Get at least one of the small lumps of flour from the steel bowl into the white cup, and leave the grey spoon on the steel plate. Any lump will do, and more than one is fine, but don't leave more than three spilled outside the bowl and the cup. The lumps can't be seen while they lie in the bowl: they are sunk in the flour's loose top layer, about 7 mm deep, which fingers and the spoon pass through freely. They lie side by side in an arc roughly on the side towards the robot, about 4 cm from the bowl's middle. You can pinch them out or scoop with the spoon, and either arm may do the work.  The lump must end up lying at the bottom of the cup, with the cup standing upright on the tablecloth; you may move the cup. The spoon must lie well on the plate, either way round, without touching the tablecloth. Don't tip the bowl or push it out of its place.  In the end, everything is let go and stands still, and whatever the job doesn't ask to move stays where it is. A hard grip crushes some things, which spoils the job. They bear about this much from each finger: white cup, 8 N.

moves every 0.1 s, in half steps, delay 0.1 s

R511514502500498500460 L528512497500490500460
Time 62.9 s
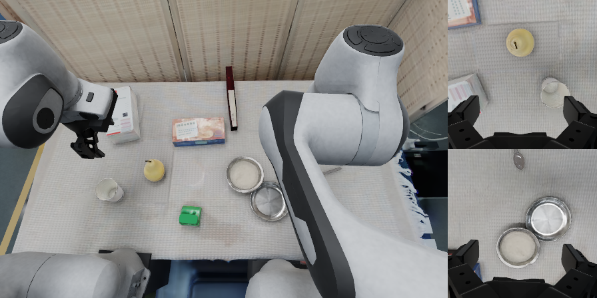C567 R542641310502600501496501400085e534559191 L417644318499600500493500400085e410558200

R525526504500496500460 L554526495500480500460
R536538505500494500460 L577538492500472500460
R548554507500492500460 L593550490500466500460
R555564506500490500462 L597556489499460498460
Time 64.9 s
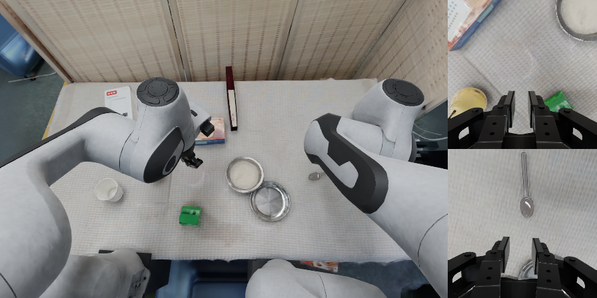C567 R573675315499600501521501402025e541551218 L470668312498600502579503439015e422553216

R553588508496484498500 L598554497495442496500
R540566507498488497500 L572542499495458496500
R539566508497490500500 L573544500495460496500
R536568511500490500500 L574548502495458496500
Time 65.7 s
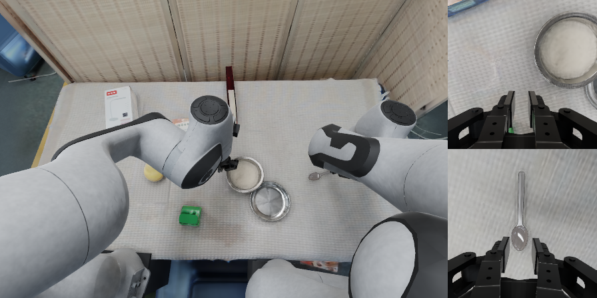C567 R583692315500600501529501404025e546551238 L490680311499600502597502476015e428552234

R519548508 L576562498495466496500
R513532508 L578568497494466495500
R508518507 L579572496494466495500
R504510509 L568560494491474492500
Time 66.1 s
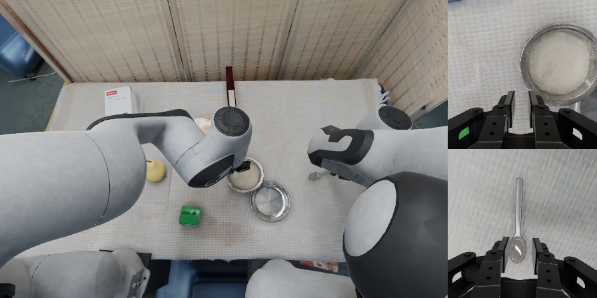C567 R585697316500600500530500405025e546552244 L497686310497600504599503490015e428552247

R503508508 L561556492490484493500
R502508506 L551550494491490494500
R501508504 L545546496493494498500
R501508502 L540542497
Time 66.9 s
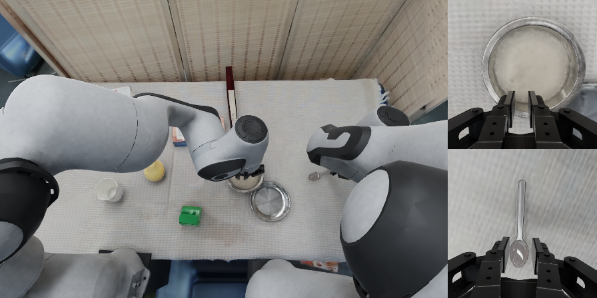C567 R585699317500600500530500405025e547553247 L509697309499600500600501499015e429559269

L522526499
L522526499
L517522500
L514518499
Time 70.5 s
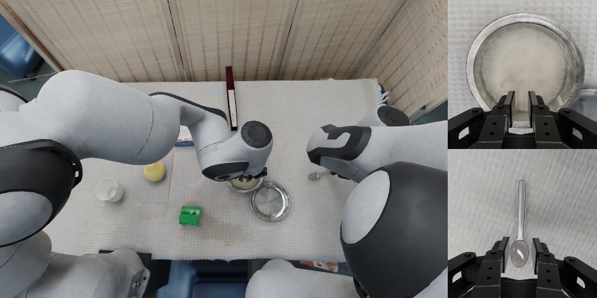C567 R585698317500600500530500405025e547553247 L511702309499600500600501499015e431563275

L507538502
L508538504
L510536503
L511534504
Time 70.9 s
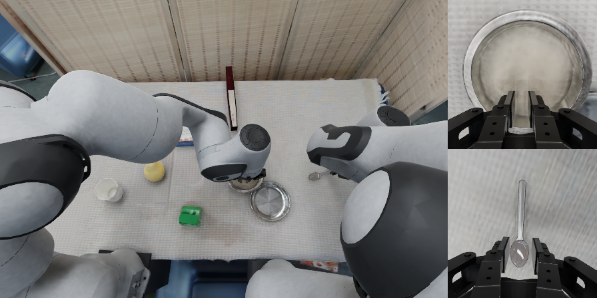C567 R585698317500600500530500405025e547553247 L510706309499600500600501499015e432564277

L511532504
L512526506
L510520507
L512516509
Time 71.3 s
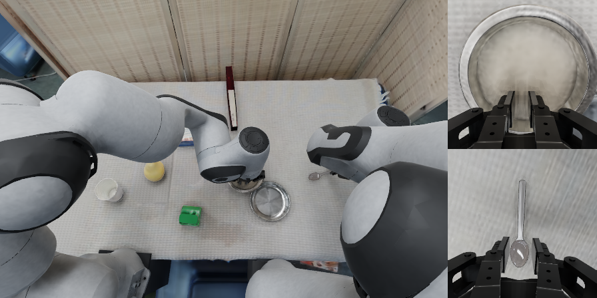C567 R585698317500600500530500405025e547553247 L510708308499600500600501499015e433565278

L512514509
L512514509
L512514509
L510514507
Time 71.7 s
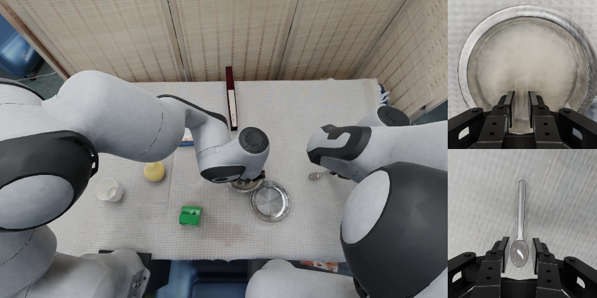C567 R585698317500600500530500405025e547553247 L510709309499600500600501499015e433566279

L509510506
L507506502
L504502502
hold
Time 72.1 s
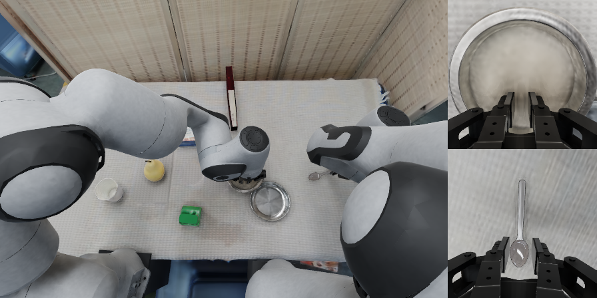C567 R585698317500600500530500405025e547553247 L512711310500600499600500499015e434567281

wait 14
L496498495
L497498492
L497498490
L498498487
L496498485
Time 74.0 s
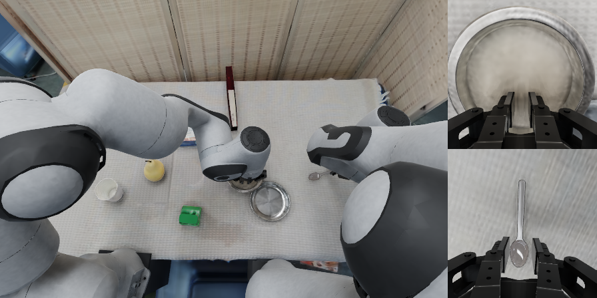C567 R585698317500600500530500405025e547553247 L512711309500600499600500499015e434567281

L496498485
L496498488
L496498491
L496498495
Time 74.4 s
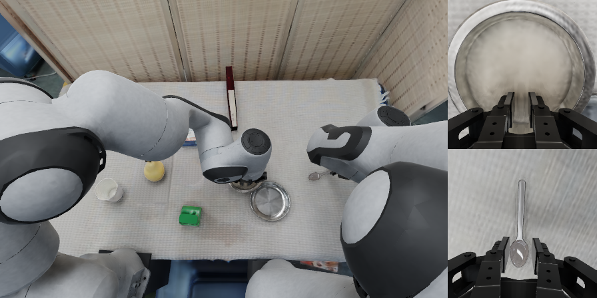C567 R585698317500600500530500405025e547553247 L512711308500600499600500499015e435567280

L496498495
L498498497
L498498497
hold
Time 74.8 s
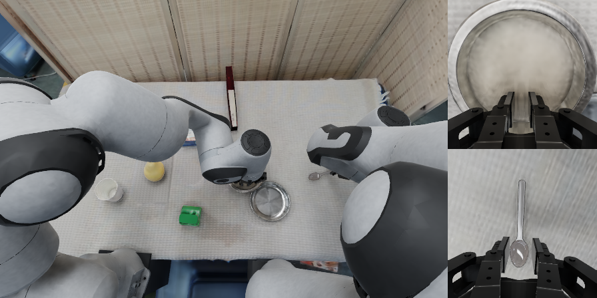C567 R585698317500600500530500405025e547553247 L512710307500600500600500499015e434567280

hold
hold
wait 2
L500502497500500500494
L500502497500500500494
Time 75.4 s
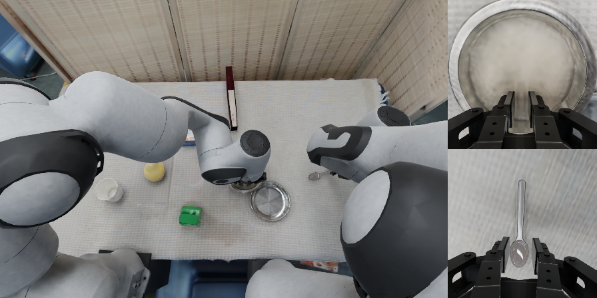C567 R585698317500600500530500405025e547553247 L512710307500600500600500499014e434566279

L500502497500500500495
L500502497
hold
L500502497
L500502497500500500490
L500502497500500500490
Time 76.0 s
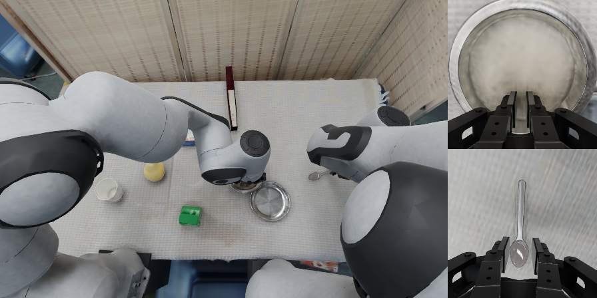C567 R585698317500600500530500405025e547553247 L512710307500600500600500499009e434566279

L500502497500500500490
hold
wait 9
L500486503
L499472506
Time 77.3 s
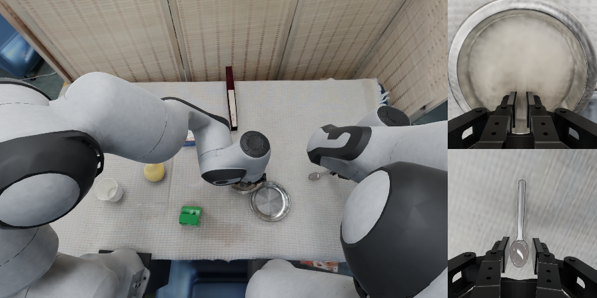C567 R585698317500600500530500405025e547553247 L512710307500600500600500499009e434566279

L494448509
L490426513
L466396515
L444374515
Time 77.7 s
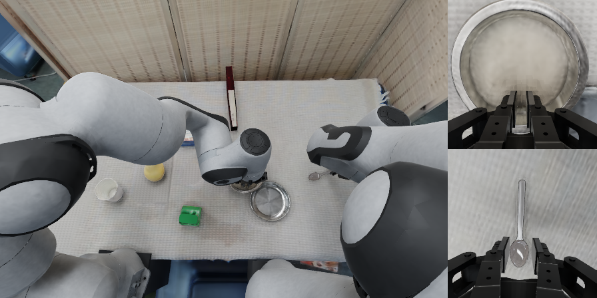C567 R585698317500600500530500405025e547553247 L513706307501600499600499501009e433564275

L410374510500504503490
L381384505501506504490
L366414498502506506490
L364440495505506506490
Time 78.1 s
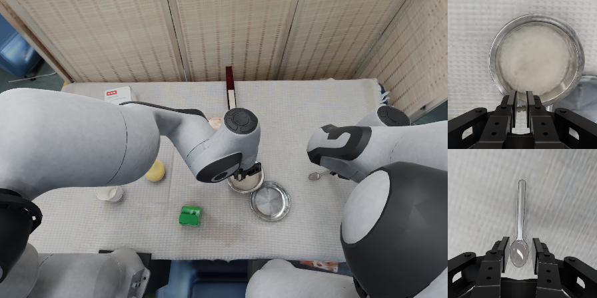C567 R585698317500600500530500405025e547553247 L504690308504600495600496502009e428555258

L373456491505506506490
L382468489501506504490
L388474491500506503490
L396476491497506500490
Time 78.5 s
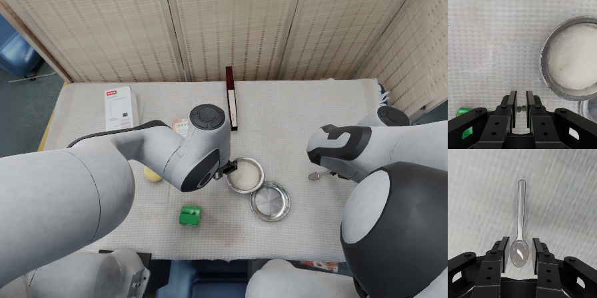C567 R585698317500600500530500405025e547553247 L486686307501600496600499502009e428551236

L399478489496506498490
L401478485495506496490
L404480485495506496490
L405480484495506496490
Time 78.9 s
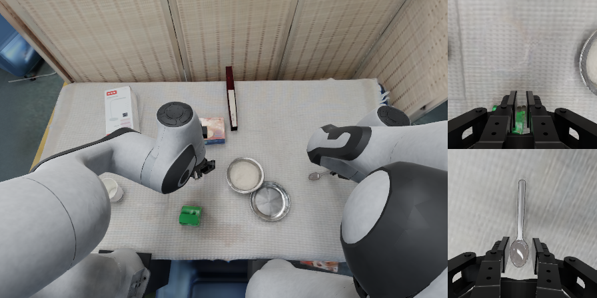C567 R585698317500600500530500405025e547553247 L468684307501600495600500502009e426552225

L407480483495506496490
L410480483495506496490
L411480484494506495490
L411480484494506495490
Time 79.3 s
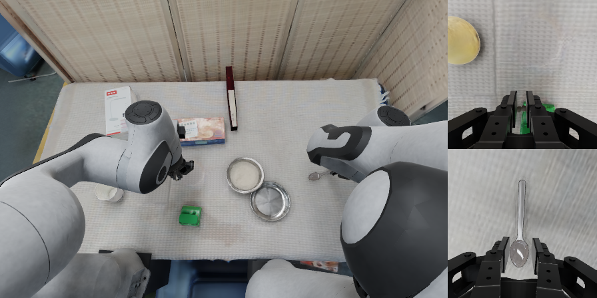C567 R585698317500600500530500405025e547553247 L455683305500600493600500502009e424553218

L408480487494506495490
L403480488495506496490
L402480489495508496490
L399480489495508496490
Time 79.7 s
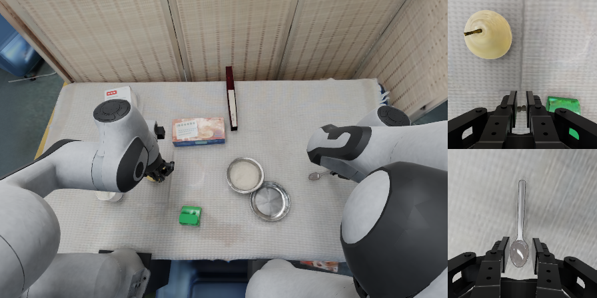C567 R585698317500600500530500405025e547553247 L441682304502600490600498502009e423554213

L399484489496508498490
L397486490496506498490
L399490489496506498490
L399494489493506498490
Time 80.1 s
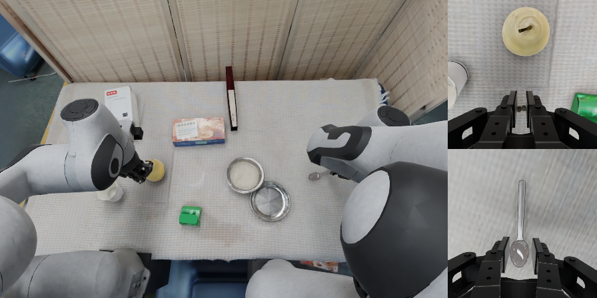C567 R585698317500600500530500405025e547553247 L425682303503599489600498502009e423555210

L399500489493508498490e526500511
L407502490495508496490e524498519
L431500492495506496490
L444504495496506498490
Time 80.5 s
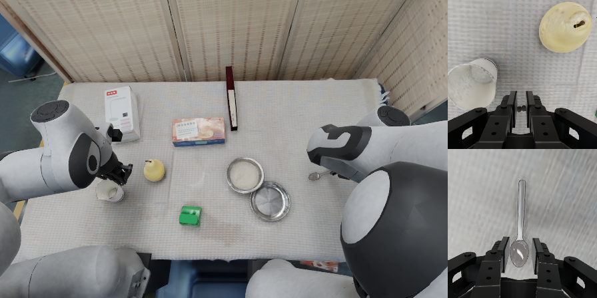C567 R585698317500600500530500405025e547553247 L412683301503599487600497502009e425555210

L452506496496506498490
L456508498496508498490
L458508501498508497490
L462508503498506497490
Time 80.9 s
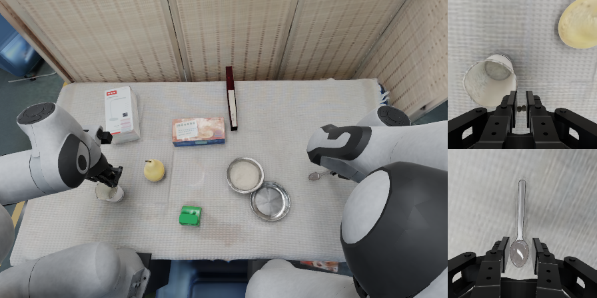C567 R585698317500600500530500405025e547553247 L406684300503599486600498502009e426555212

L466506505500506497490
L469506506500506497490
L472504506500506497490
L472504506499506498490
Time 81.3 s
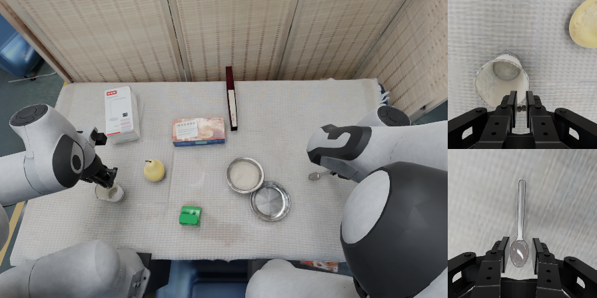C567 R585698317500600500530500405025e547553247 L402685299503599486600497502009e426554214

L474504505499506498490
L479504506499506498490
L483502508500506497490
L488500507500506497490
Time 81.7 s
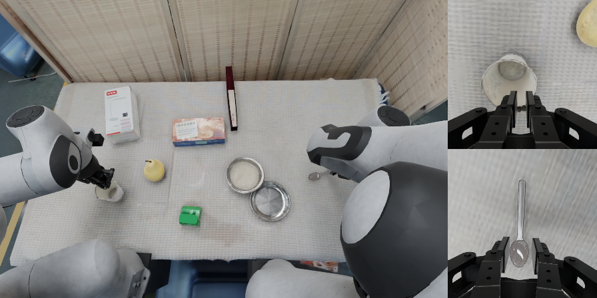C567 R585698317500600500530500405025e547553247 L400686299503599485600497502009e426553216

L489498508500506497490
L490498507499506498490
L490498507499506498490
L490498507
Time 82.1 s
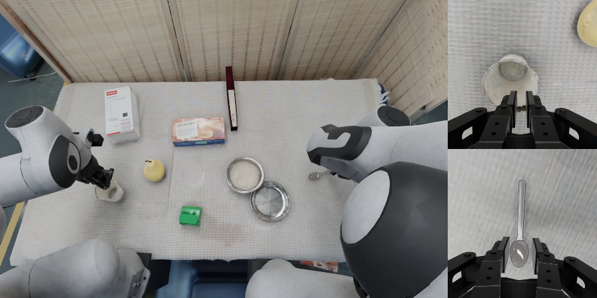C567 R585698317500600500530500405025e547553247 L399686299503599485600497501009e426553216

L494496509
L499496508
L502498506
hold
